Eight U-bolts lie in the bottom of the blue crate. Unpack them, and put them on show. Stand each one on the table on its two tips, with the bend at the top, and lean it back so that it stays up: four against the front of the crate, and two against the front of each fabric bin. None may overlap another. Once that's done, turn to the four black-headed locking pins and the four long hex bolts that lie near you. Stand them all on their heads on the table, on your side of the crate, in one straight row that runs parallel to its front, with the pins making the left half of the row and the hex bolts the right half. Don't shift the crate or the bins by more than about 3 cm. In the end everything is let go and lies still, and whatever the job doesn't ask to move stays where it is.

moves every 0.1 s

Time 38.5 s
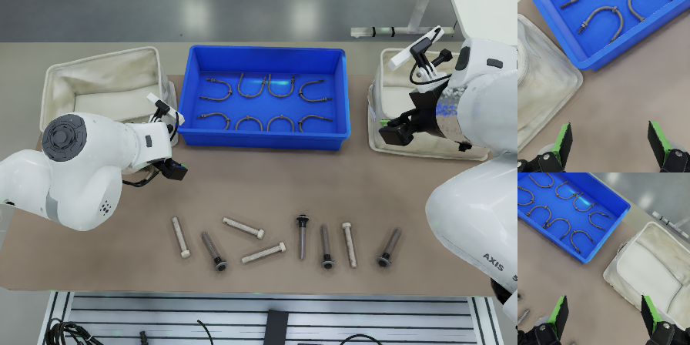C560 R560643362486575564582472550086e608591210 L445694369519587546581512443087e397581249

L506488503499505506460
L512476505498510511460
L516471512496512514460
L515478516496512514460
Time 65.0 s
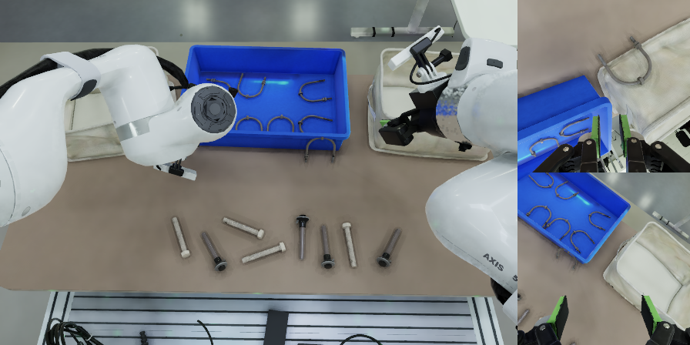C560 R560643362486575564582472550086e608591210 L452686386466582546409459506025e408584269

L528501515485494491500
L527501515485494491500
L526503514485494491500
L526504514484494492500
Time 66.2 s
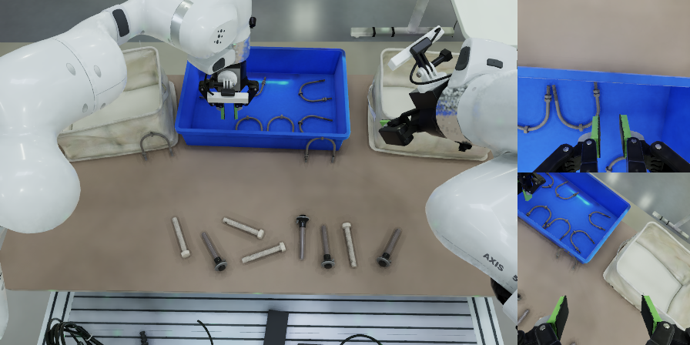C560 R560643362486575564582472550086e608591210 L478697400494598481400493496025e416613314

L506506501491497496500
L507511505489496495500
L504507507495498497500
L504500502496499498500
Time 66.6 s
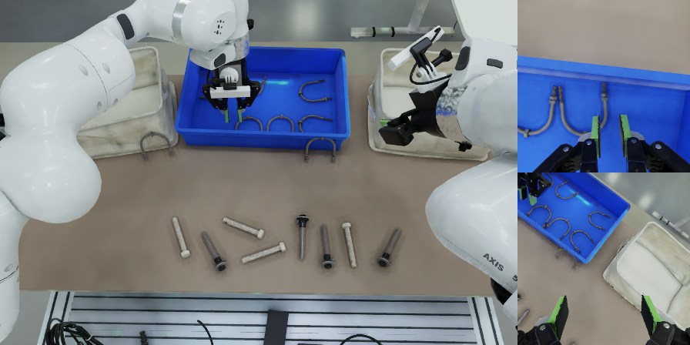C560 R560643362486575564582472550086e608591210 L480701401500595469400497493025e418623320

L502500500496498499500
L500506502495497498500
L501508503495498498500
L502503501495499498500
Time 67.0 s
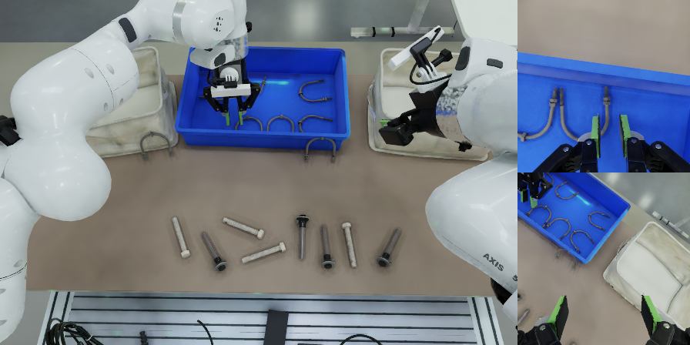C560 R560643362486575564582472550086e608591210 L480704401502593463401498490025e419627322

L502502502496499498500
L501503502497499498500
hold
L500497502
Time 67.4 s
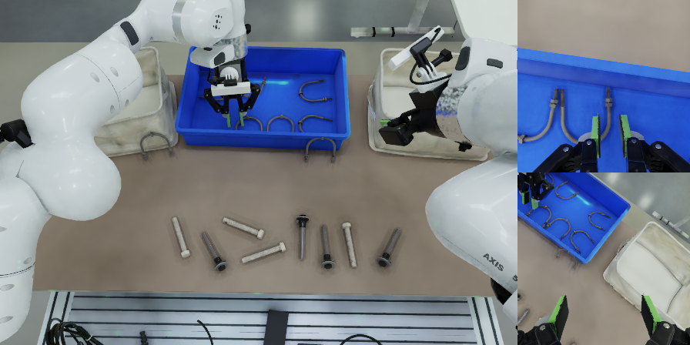C560 R560643362486575564582472550086e608591210 L481705401504591459401500489025e420633324

L500497502
L499498502
L499498502
L500498502
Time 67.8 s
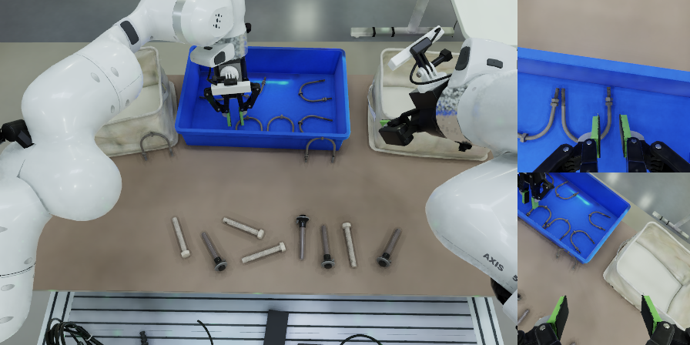C560 R560643362486575564582472550086e608591210 L481705401504591459401500489025e421633324

hold
hold
hold
L500505498501499500500
L500510496
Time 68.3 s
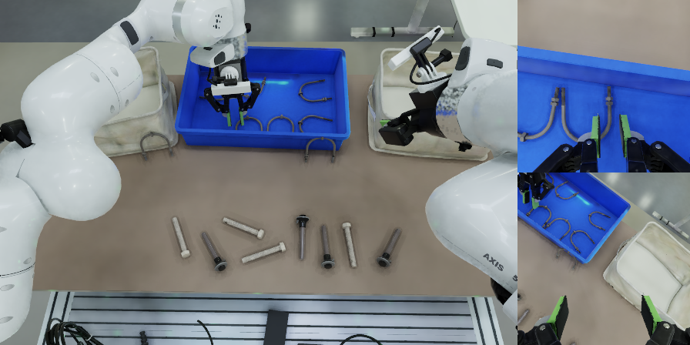C560 R560643362486575564582472550086e608591210 L481705401505591459401500489025e420633324

L500512495501498499500
L500506497
L499504497
L500504496
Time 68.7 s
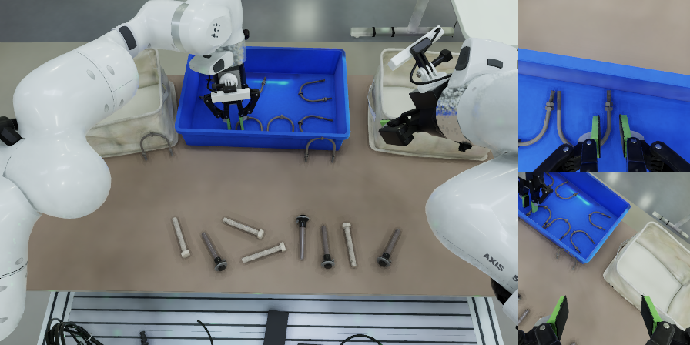C560 R560643362486575564582472550086e608591210 L481709399506591460401501487025e418629324

L501506496
L500505498
L500504499
L500503500500500500475
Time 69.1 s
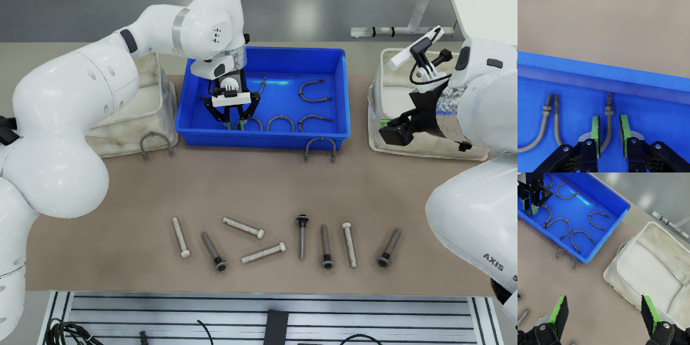C560 R560643362486575564582472550086e608591210 L481711399506591460401501487025e417629323

L500503500500500500475
L500503500500500500478
L499503500500500501488
L498503500500500501495
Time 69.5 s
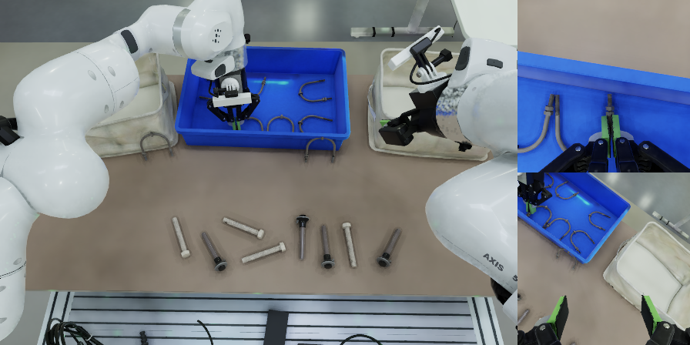C560 R560643362486575564582472550086e608591210 L482711399506591460401501487005e417628323

L498503500500500501495
L498503500500500501495
L498503500
L498503500
L498503500
L498493500
L498482500
L503475505508501501495
L508475508516501502495
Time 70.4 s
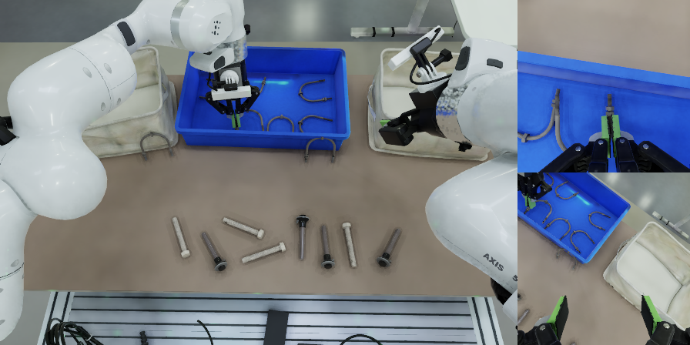C560 R560643362486575564582472550086e608591210 L482704401505594467401501488005e417625321

L510479506520502503495
L508480504519502502495
L507479503519501502495
L508478500519501502495
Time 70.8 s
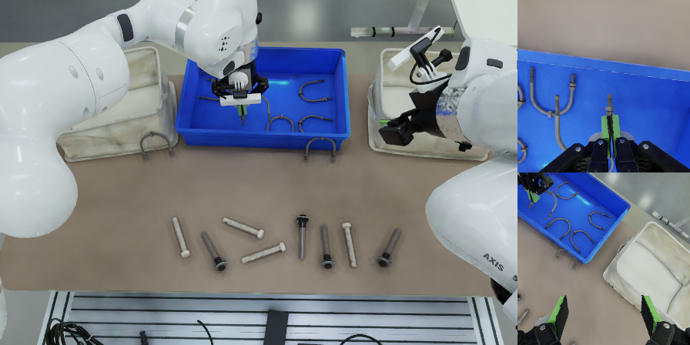C560 R560643362486575564582472550086e608591210 L486695403501600494400500491005e416609310

L509477495519502502495
L509477493519502502495
L508479488519502502495
L509480484520502502495
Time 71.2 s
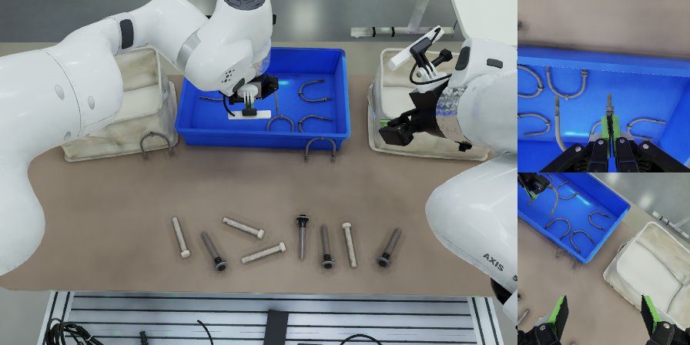C560 R560643362486575564582472550086e608591210 L491685400498598521400499495005e415597296

L510484479520502501495
L510487476519502501495
L510493473519502501495
L511496472519502500495
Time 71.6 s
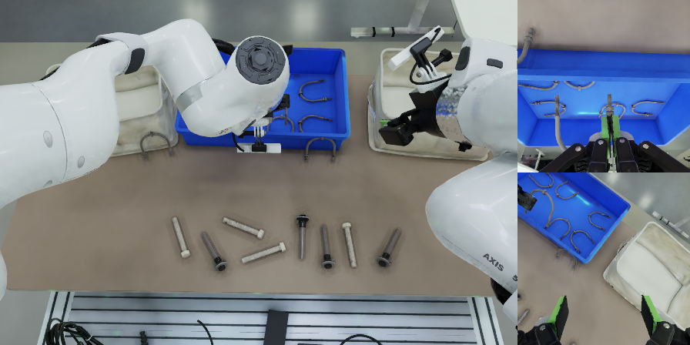C560 R560643362486575564582472550086e608591210 L496681390497588547400498498005e415589282

L511505471518502499495
L510511473517503499495
L509519479517503499495
L508524483516503499495
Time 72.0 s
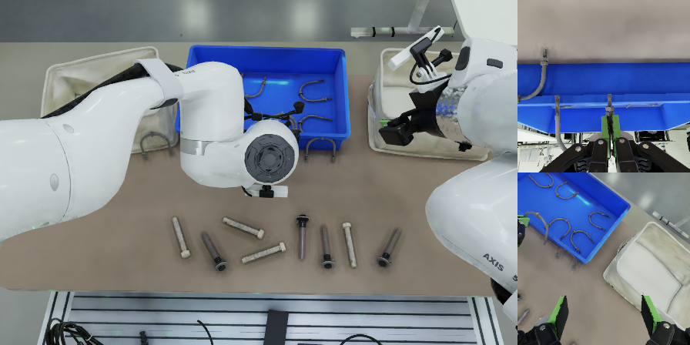C560 R560643362486575564582472550086e608591210 L500687379500575566400498502005e415587276

L504526491514502498495
L502524497511502498495
L500518501509502499495
L501509500505501499495
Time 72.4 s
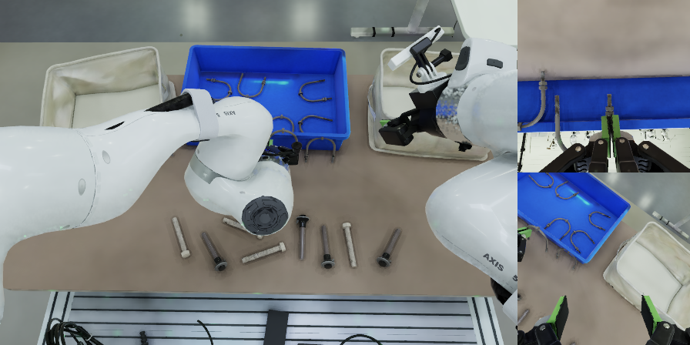C560 R560643362486575564582472550086e608591210 L501696378503564576400499504005e418588279

L500507501504501499495
L499507503504501499495
L498511503504501499495
L500508501504501499495
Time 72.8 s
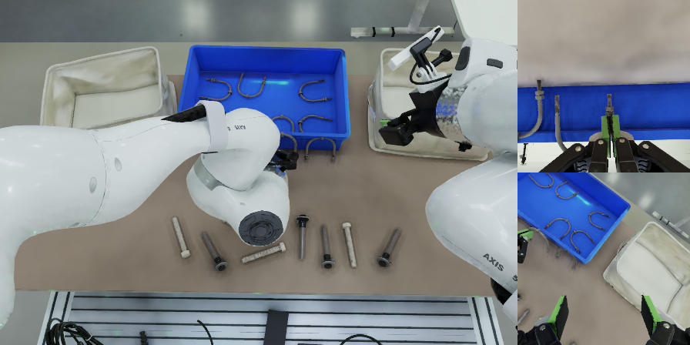C560 R560643362486575564582472550086e608591210 L501699379504560580400500506005e419589281

L500505501504501499495
L499506501503501500495
L499507501503500500495
L499505502
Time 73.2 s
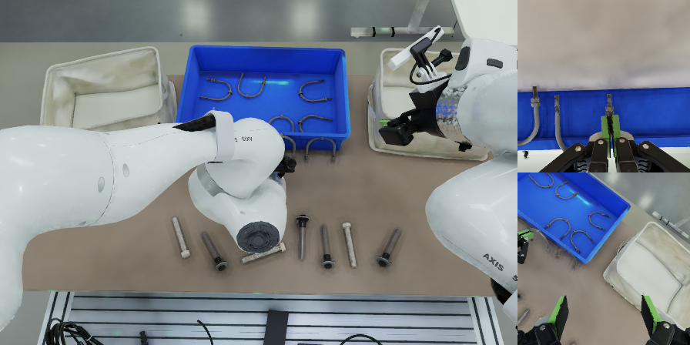C560 R560643362486575564582472550086e608591210 L500702379505557582400500506005e420590282

L501502500
hold
hold
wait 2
L500502501500501500495
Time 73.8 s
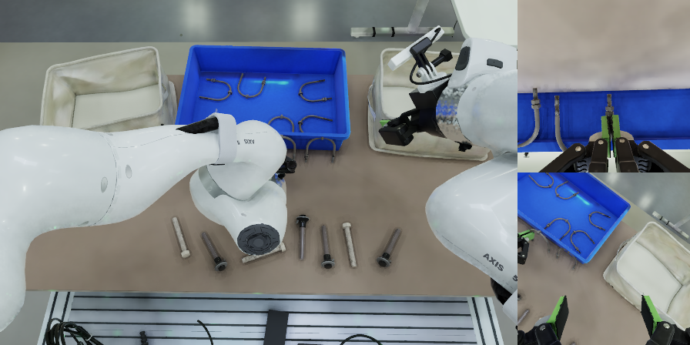C560 R560643362486575564582472550086e608591210 L500702379505556582400500506005e421591283

L500503502
L500505503
L501505503499501500495
L501505503
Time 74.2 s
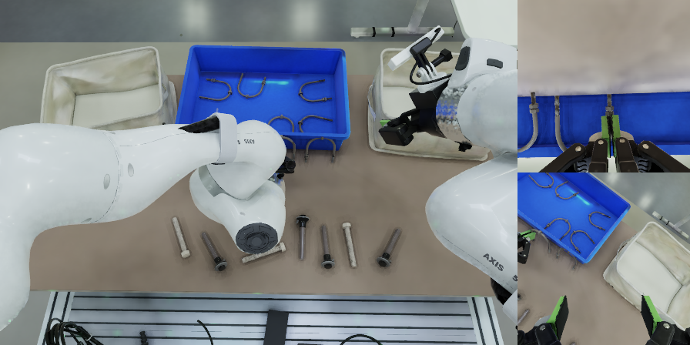C560 R560643362486575564582472550086e608591210 L500704380506557582400500507005e421591284

L501505502
L501505501
L501505501
L501505500
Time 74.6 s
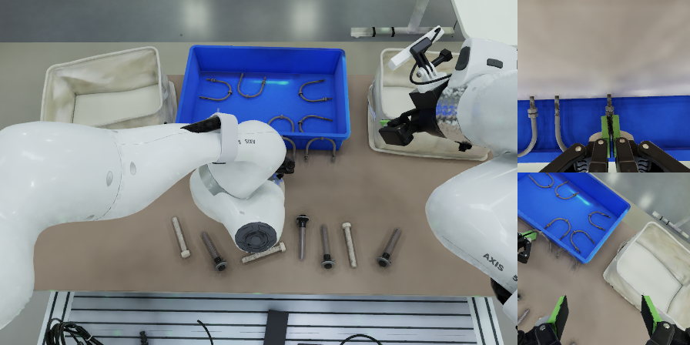C560 R560643362486575564582472550086e608591210 L500705381506557582400500508005e421592285

L500506500
L500500500
hold
hold
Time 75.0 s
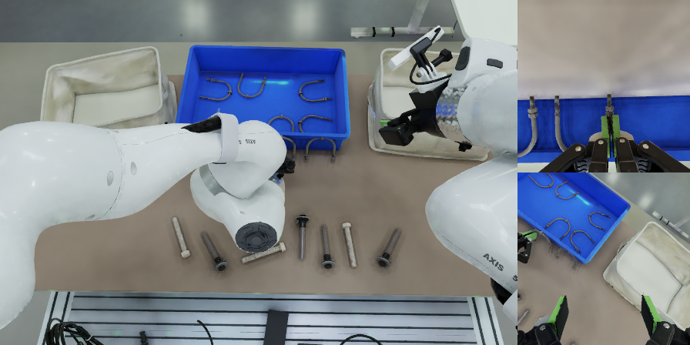C560 R560643362486575564582472550086e608591210 L501705381506557582400500508005e421592285

hold
L500500500500500500514
L500501500501500500512
L500501500501500500512
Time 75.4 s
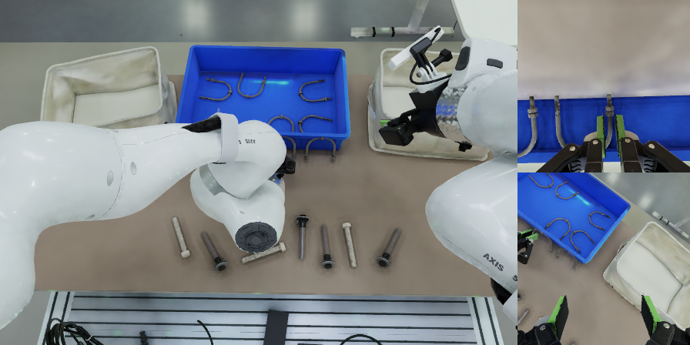C560 R560643362486575564582472550086e608591210 L500705381506557582400500508016e421592285

hold
hold
hold
hold
hold
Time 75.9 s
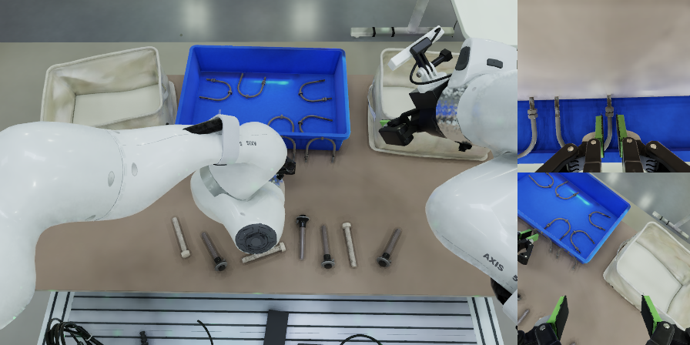C560 R560643362486575564582472550086e608591210 L500705381506556582400500508017e421591284

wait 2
L494480497499498499500
L488461494499497498500
L484452502497495496500
L482463513496493495500
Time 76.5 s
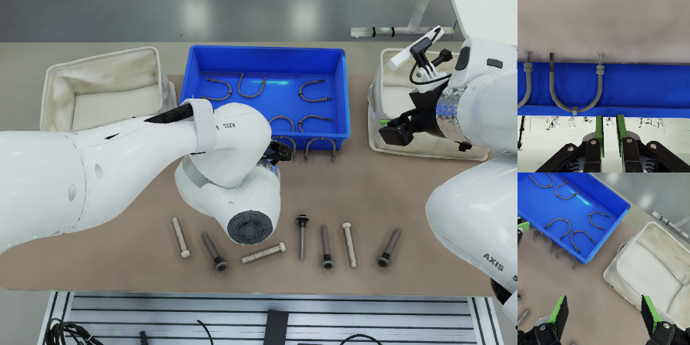C560 R560643362486575564582472550086e608591210 L496690382504557582400505501017e416587276

L486481525495493496500
L489486527496494497500
L490493528496494497508
L490496530495493497508
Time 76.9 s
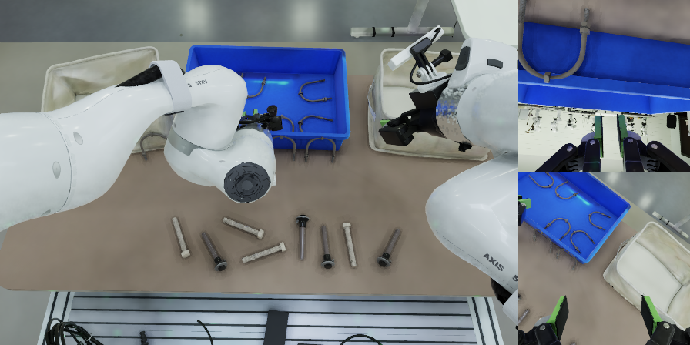C560 R560643362486575564582472550086e608591210 L491685393499561579401510490022e415587279

L490501532494493497506
L491502531494493498500
L491506530494493499500
L490507530493492499500
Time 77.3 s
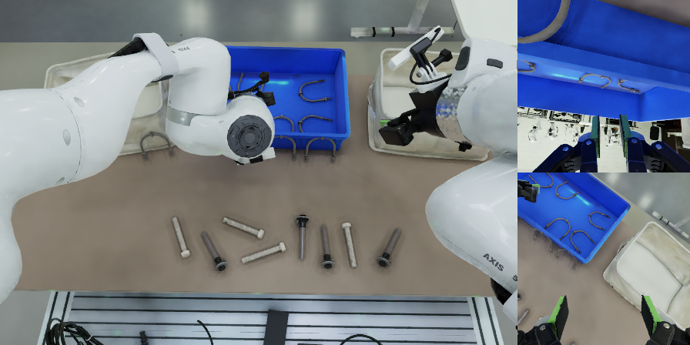C560 R560643362486575564582472550086e608591210 L486687406492568573403512478025e416591287

L491508530492492500500
L490509531492492500500
L491512530492491501500
L492513529492491501500
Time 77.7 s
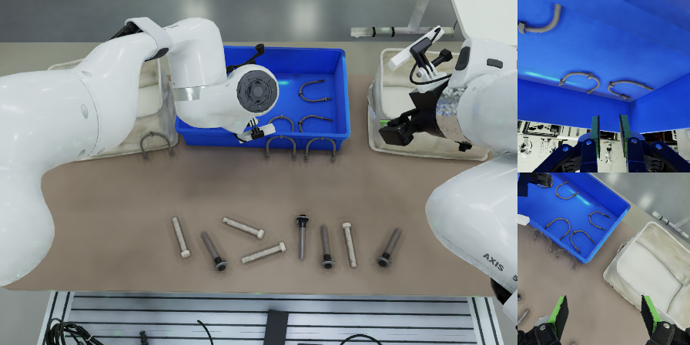C560 R560643362486575564582472550086e608591210 L481692418483575563407508465025e418598297

L493513528491490502500
L492514528491490502500
L497508517494495501500
L498507514497497501500
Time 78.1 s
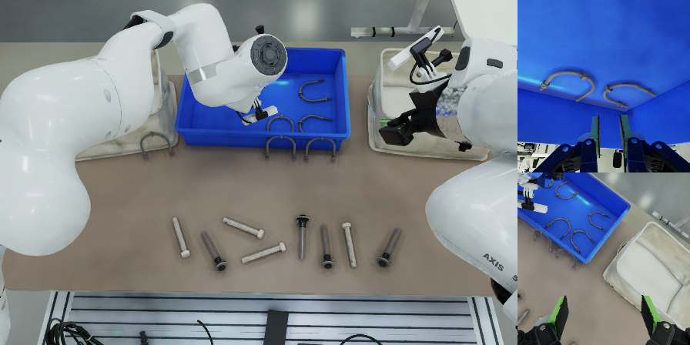C560 R560643362486575564582472550086e608591210 L478697428475581554411502454025e421607306

L496506513497497501500
L495510518497496501500
L499507512
L500504507
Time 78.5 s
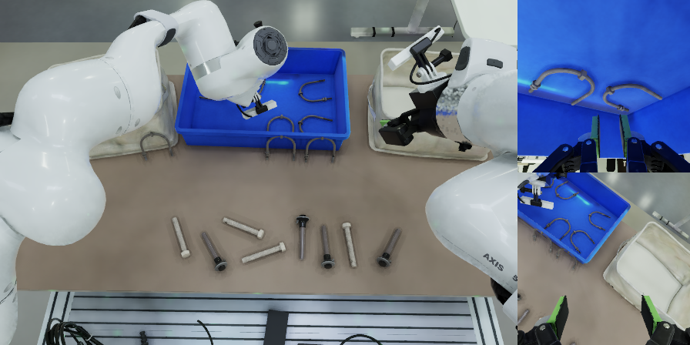C560 R560643362486575564582472550086e608591210 L476701433471582550413500450025e423613311

L500502506
L497506508
L499506508
L500503506
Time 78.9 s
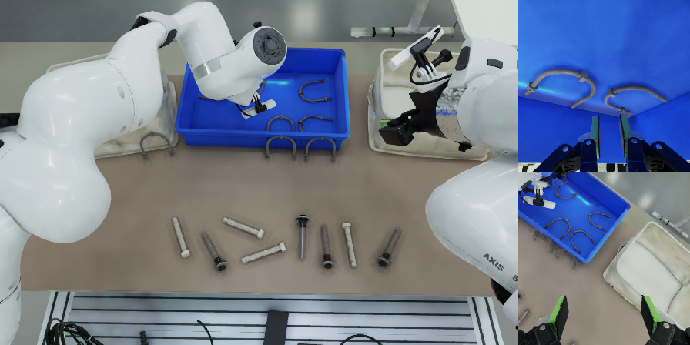C560 R560643362486575564582472550086e608591210 L476703435471582550413500450025e424615313

L500502507
L499504507
L500504506
L500501504
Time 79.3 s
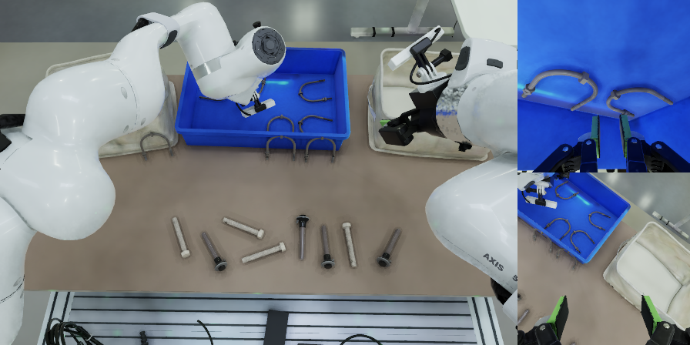C560 R560643362486575564582472550086e608591210 L475705437471582550413500450025e424617314

L500498502
L500498501
hold
hold
L499504503
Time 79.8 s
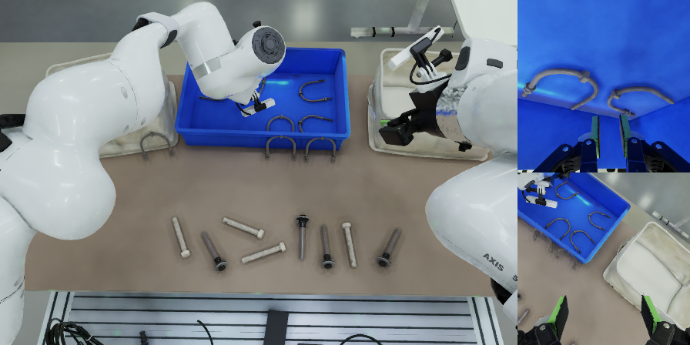C560 R560643362486575564582472550086e608591210 L475705437471582550413500450025e424617314

L498508504500499500500
L498511505
L500505504
L500502503
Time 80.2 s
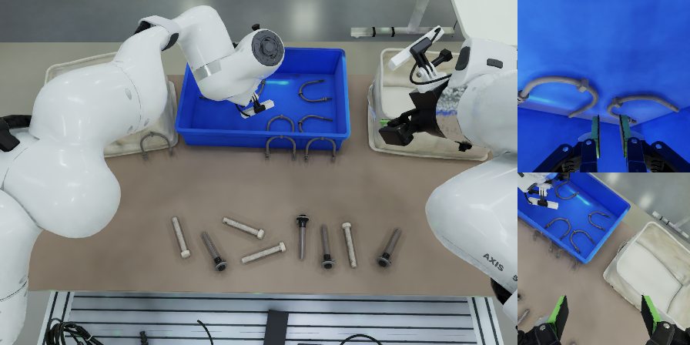C560 R560643362486575564582472550086e608591210 L474708439471582549414500449025e425619316

L498503503
L498506503
L500506502
L501505501
